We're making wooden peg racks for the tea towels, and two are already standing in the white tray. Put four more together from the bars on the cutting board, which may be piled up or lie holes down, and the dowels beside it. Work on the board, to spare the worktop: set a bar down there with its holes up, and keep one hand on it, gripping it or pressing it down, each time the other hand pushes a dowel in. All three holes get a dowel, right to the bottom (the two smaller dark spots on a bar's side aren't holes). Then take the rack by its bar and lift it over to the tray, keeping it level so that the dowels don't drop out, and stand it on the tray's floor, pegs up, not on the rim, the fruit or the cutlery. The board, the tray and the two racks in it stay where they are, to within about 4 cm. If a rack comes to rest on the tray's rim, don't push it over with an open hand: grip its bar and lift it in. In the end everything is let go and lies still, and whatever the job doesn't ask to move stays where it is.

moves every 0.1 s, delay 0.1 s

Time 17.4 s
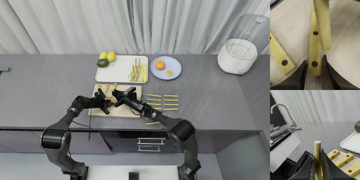C556 R464701382418503557554534577008 L459728378557572540552506415018

L507504490495503497490
L506504491496502497490
L505504493496502498490
L504503495497501498490
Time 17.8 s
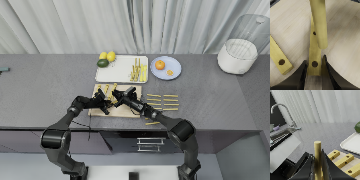C556 R464701382418503557554533577008 L460728377559572538551503414018

L503503496
L502503498
L501503498
L501503498
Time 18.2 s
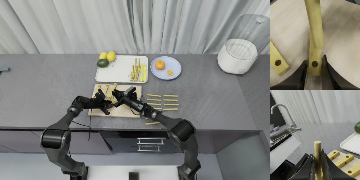C556 R465701382418503557555533577008 L460728376560571537551502414018

L501502498
R498507499 L500503498
R497514498500500501493 L500503499
R496521497 L500502499
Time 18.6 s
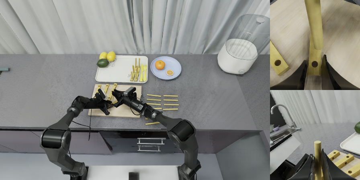C556 R464702382418502557554533577008 L460728376560571537551502414018

R496526497 L500503498
R497524497 L500503498
R499520498 L500502499
R500514499 L500502499
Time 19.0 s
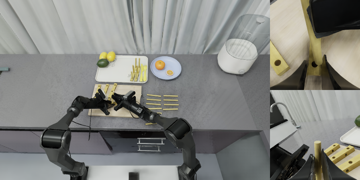C556 R463709380418502557554534577008 L460728376560571537551502414018

R499514499 L500503499
R499513499 L500503499
R499512499 L500502499
R499509499 L500502499
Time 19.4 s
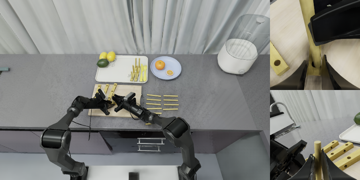C556 R463713380418501557554534577008 L460728376560571537551501414018

R499506499 L500502499
R500504499 L500503499
R500504499 L500502499
R500505499 L500502499
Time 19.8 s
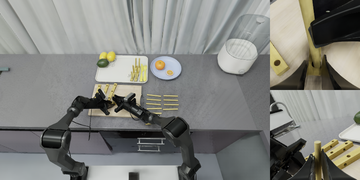C556 R463713380418501557554534577008 L460728376560571537551501414018

R499505499 L500502499
R500505499 L500502499
R500505499 L500502499
R500505500 L500502499
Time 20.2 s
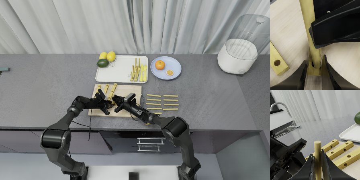C556 R463713380418500557554534577008 L460728376560571537551501414018

R500505500 L500502499
R500504500 L500502499
R501504501 L500502499
R502504502 L500502499
R502504504 L500502499
R503504505 L500502499
R504503507 L500502499
R505504508 L500502499
R505504508 L500502499
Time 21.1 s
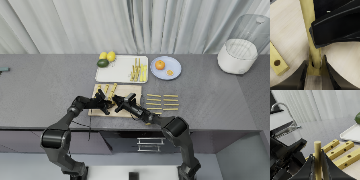C556 R463713380417500556553534578008 L460728376560571537551501414018

R504504507501501498493 L500502499
R503504506502502497493 L500502499
R502504505504502496493 L500502499
R501504504505502495493 L500502499
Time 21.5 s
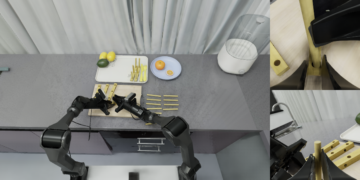C556 R463713380417499556552533578008 L460728376560571537551501414018

R500504503505502494493 L500502499
R500504503505502494493 L500502499
R499504502505502494493 L500502499
R499504501505502494493 L500502499
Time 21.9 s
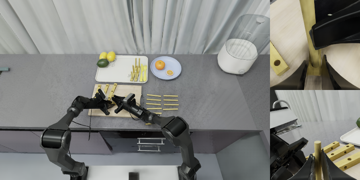C556 R463713380417499556554525581008 L460728376560571537551501414018

R498505500505501494493 L500502499
R497505499506501494493 L500502499
R497502498507501494493 L500502499
R497502497507501494493 L500502499
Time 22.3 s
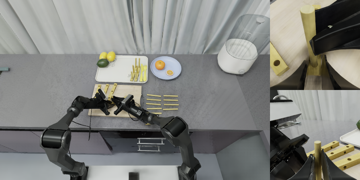C556 R462714379417500555554517582008 L460728376560571536551501414018

R498502497507501494493 L500502499
R498503497507502494493 L500502499
R497504496506502495493 L500502499
R497505496506501495493 L500502499
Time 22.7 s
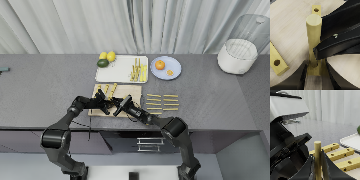C556 R461714378417500555555506583008 L460728376560571536551501414018

R498503498503501496493 L500502499
R499502499 L500502499
R499503500 L500502499
R500502500 L500502499
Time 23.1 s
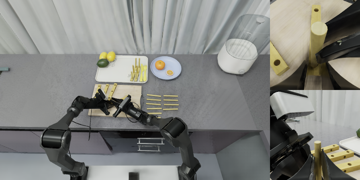C556 R460714377417499555555500583008 L460728376560571536551501414018

R500503500 L500502499
R500503500 L500502499
R500503500 L500502499
R500502500 L500502499
R500502500 L500502499
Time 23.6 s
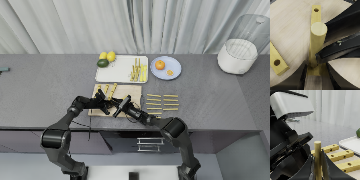C556 R460714377417499556556500583008 L460728376560571536551501414018

R500502500 L500502499
R500502500 L500502499
R500502500 L500502499
L500502499
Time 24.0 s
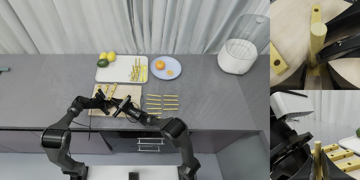C556 R460714377417500556556500583008 L460728376560571536551501414018

L500502499
L500502499
L500502499
L500502499
R500501500500500500527 L500502499
R500501500500500500527 L500502499
R500498500500500501519 L500502499
R499492498502499502500 L500502499
R502489494502498502500 L500502499
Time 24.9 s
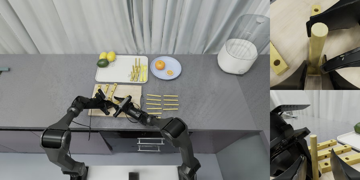C556 R461717378418503557557501582034 L460728376560571536551501414018

R506487491502498502500 L500502499
R516489487501500498500 L500502499
R525489486502501494500 L500502499
R536495489503506482489 L500502499
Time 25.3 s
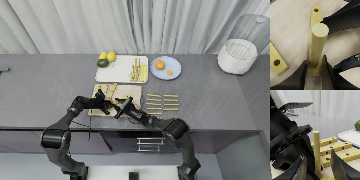C556 R464717374418507557557501582034 L460728376560571536551501414018

R544500492505509472489 L500502499
R550503492506509463495 L500502499
R553505490505508459500 L500502499
R553505487502504457500 L500502499
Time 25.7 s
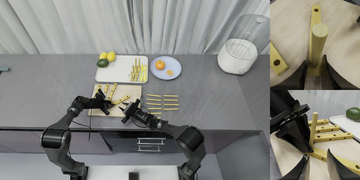C556 R478718368428532562558478579024 L460728376560571536551501414018

R552507483499501456500 L500502499
R550509481495497457500 L500502499
R548509482493493457500 L500502499
R544510480487489460500 L500502499
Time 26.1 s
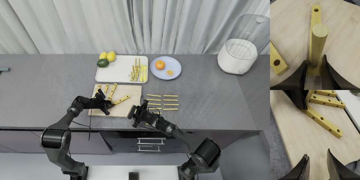C556 R495720362452564560540455580024 L460728376560571536551501414018

R544512480482488462500 L500502499
R543513482477486465500 L500502499
R543515482473486466500 L500502499
R538518487471487471500 L500502499
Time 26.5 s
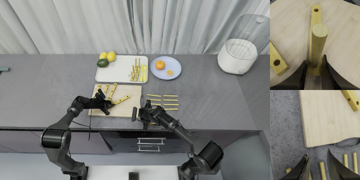C556 R508720355474588540511461591024 L460728376560571536551501414018

R535520490469488474500 L500502499
R527517498476492482500 L500502499
R519513502482496488500 L500502499
R513510500488499493500 L500502499
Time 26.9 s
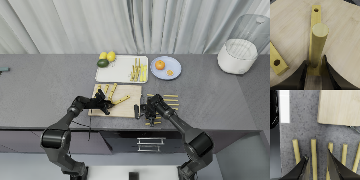C556 R516723355492598516494484598024 L460728376560571536551501414018

R510508497491500495500 L500502499
R510508493492500496500 L500502499
R509507493493500496500 L500502499
R509507493493500496500 L500502499
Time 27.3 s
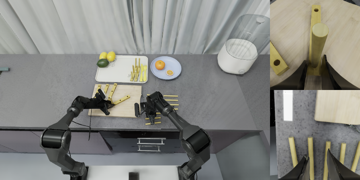C556 R516724357493599513493486599024 L460728376560571536551501414018

R509507492493500495500 L500502499
R508506493494500496500 L500502499
R505504495496500498500 L500502500
R503502498 L500502499
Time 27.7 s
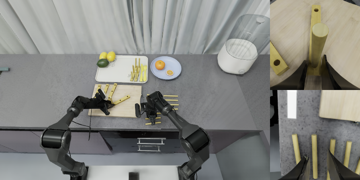C556 R518725355496600509493491599024 L460728376560571536551501414018

L500502499
L500502499
L500502499
L500502499
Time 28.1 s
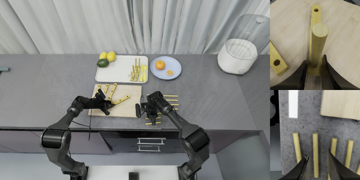C556 R519725355496600508493492599024 L460728376560571536551501414018

R498506502 L500502499
R497511503 L500502499
R498521503498500498500 L500502499
R499528501496500497500 L500502499
R500526500496500497500 L500502499
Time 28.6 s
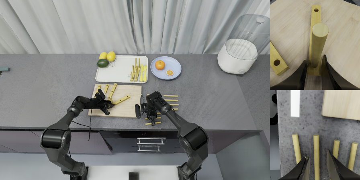C556 R519729355498600505493495600024 L460728376560571536551501414018

R500521499497500498500 L500502499
R500513499 L500502499
R500508499 L500502499
R500505499 L500502499
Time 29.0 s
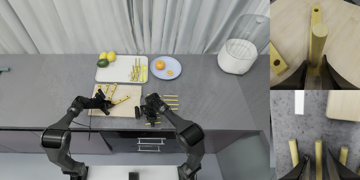C556 R519735355501600501493499600024 L460728376560571536551501414018

R499505499 L500502499
R499504499500500500477 L500502499
R500503499500500500477 L500502499
R500502499501500500491 L500502499
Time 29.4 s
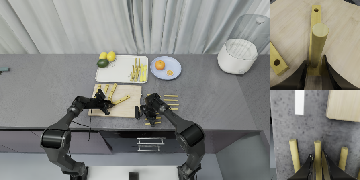C556 R519735355501600501493499600008 L460728376560571536551501414018

R500501500501500500493 L500502499
R500499499500500500493 L500502500
R501497497500500499493 L500502499
R500486501503501501493 L500502499
R499474505507503503493 L500502499
R492461517519511508493 L500502499
R486453528528517513493 L500502499
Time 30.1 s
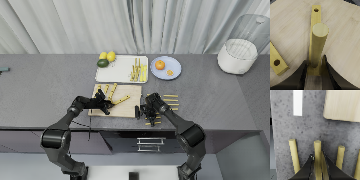C556 R518732355499600504495496600008 L460728376560571536551501414018

R479449533534522520493 L500502499
R473449532537523525493 L500502499
R469449529535522531493 L500502499
R466447529534520536493 L500502499
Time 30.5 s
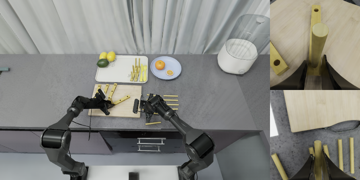C556 R513719363486592538521466592008 L460728376560571536551501414018

R462444529530516542493 L500502499
R460441528527513546493 L500502499
R457441526522508549493 L500502499
R455441524519504552493 L500502499
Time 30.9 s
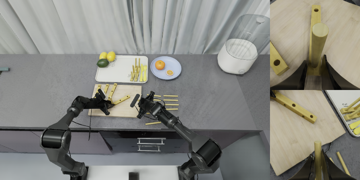C556 R503709371466568565555459572008 L460728376560571536551501414018

R454443522514498554493 L500502499
R455446521509495554493 L500502499
R456452518502488553493 L500502499
R456456514498482552493 L500502499
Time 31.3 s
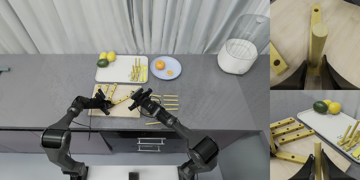C556 R492700379444538574575486564008 L460728376560571536551501414017

R460460515496478547493 L500502499
R465462516495478543493 L500502499
R475471514498483532493 L500502499
R482480510501489523493 L500502499
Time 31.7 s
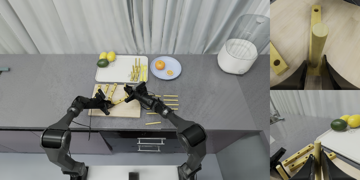C556 R480700390422514561562528573008 L460728376560571536551501414017

R485485500504493515493 L500502499
R486486494505495512493 L500502499
R488480491506495510493 L500502499
R489477489506495510493 L500502499
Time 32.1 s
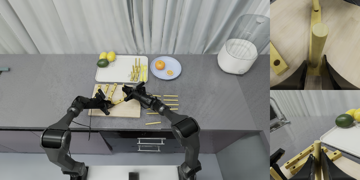C556 R478707392420513559559533574008 L460728376560571536551501414017

R491472489506495510493 L500502499
R493467490507496510493 L500502499
R494464491507496511493 L500502499
R494463492507496511493 L500502499
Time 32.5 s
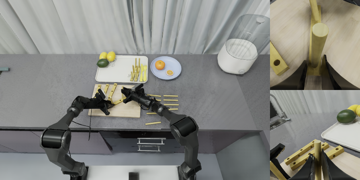C556 R477710391420514558559533574008 L460728376560571536551501414017

R494463492507496511493 L500502499
R494464492507496511493 L500502499
R495467492506497509493 L500502499
R496472494505497507493 L500502499
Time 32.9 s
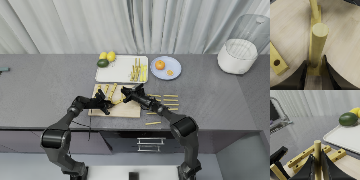C556 R476707390418510557557534575008 L460728376560571536551501414017

R497480496504498504493 L500502500
R499489498502499503493 L500502499
R500498499 L500502499
L500502499
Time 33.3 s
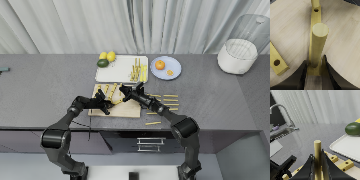C556 R475701389417503555553533578008 L460728376560571536551501414017

L500502499
R500502500 L500502499
R500502500 L500502499
R500502500 L500502499
R500502500 L500502499
R500502500 L500502499
R501502500 L500502499
R500502500 L500502499
L500502499
L500502499
L500502499
R501509499 L500502499
R501517497501501501493 L500502499
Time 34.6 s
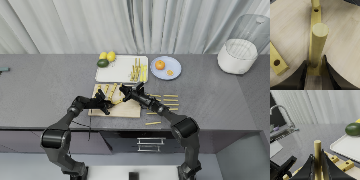C556 R475701389417503556553534578008 L460728376560571536551501414017

R500524495 L500502499
R497527495 L500502499
R497524496 L500502499
R497520498 L500502499
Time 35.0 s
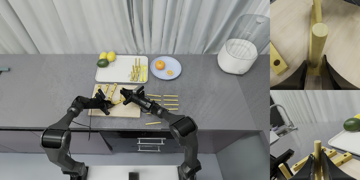C556 R475709387418502557554534577008 L460728376560571536551501414017

R498515499 L500502499
R499512499 L500502500
R499510499 L500502499
R499510498 L500502499
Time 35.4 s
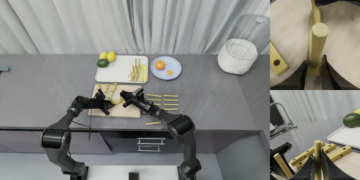C556 R475713387418502557554534577008 L460728376560571536551501414017

R499507498 L500502499
R499505499 L500502499
R498506499 L500502499
R498506499 L500502499
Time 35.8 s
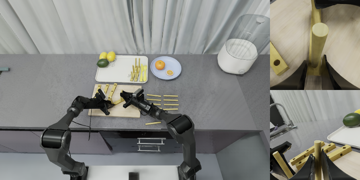C556 R475713387418501557554534577008 L460728376560571536551501414017

R499506499 L500502499
R499507499 L500502499
R499506499 L500502499
R499506499 L500502499
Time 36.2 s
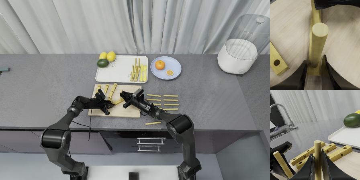C556 R475713387417500556553534578008 L460728376560571536551501414017

R500506499 L500502499
R500506500 L500502499
R500506500 L500502499
R501506501 L500502499
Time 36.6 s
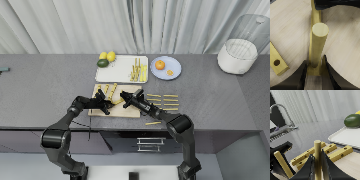C556 R475713387417499556553534578008 L460728376560571536551501414017

R502505503 L500502499
R503505504 L500502499
R504505506 L500502499
R505505507 L500502499
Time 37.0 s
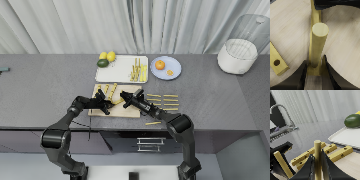C556 R475714387417499556552534578008 L460728376560571536551501414017

R506504507 L500502499
R506504507 L500502499
R504504506500501498493 L499502500
R504501505501501497493 L499502500
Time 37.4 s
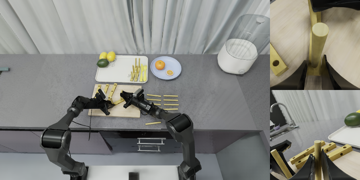C556 R475715388416500555552533579008 L461728376560571536551501414017

R503501504503501497493 L499502500
R502501504505501496493 L499502500
R501500503506502495493 L499502500
R501500502506502495493 L499502500
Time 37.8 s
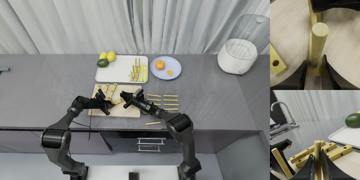C556 R474715387416500554551531580008 L461728376560571536551500414017

R500500501507502494493 L499502500
R500501501507502494493 L499502500
R499501500507502494493 L499502500
R499501499507502494493 L499502500
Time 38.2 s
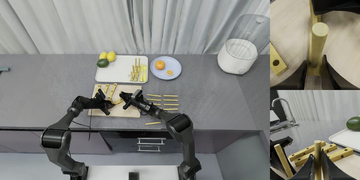C556 R473715386415500553552520583008 L460728376560571536552500414017

R498502498507502494493 L499502500
R498502497507502494493 L499502499
R498503497507502494493 L499502499
R498503497507502494493 L499502499
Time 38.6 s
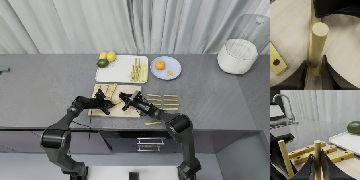C556 R472715385415499553553510584008 L460728376560571536552500415017

R499504497507502494493 L499502499
R498505496506502494493 L499502499
R499504498503502495493 L499502499
R500503499501501497493 L499502499
